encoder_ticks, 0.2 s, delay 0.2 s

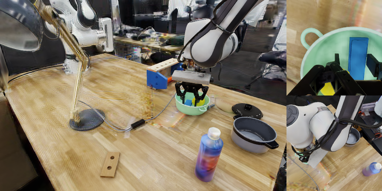R joints 6 37 0 -116 0 152 69, 579 55 33, -3 -1 -100, 91 42 -3, 50. Camera 217 588 428, 70 -52 -49, -61 -79 -2
2114,2468,2046,723,2048,3776,2836,50

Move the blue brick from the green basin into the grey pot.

2115,2496,2046,740,2047,3800,2837,51
